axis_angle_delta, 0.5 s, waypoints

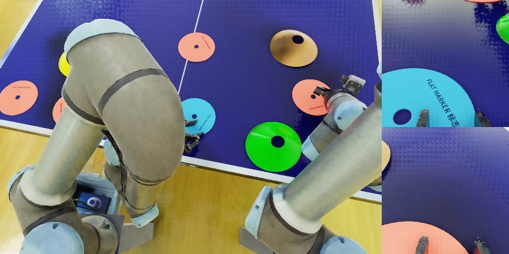R 528 -479 15, 65 -32 -69, -46 -89 -3, 45. L 371 7 12, 45 -68 -58, -85 -53 -3, 45. Camera 79 -2 756, 37 4 -93, 4 -100 -2

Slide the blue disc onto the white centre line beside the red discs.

right position: -0.1 3.5 -0.2; rotation: 0.12 0.01 -0.99 2.3; gripper: 4.5
left position: 1.5 0.4 -0.2; rotation: 0.12 0.00 0.99 2.1; gripper: 4.5
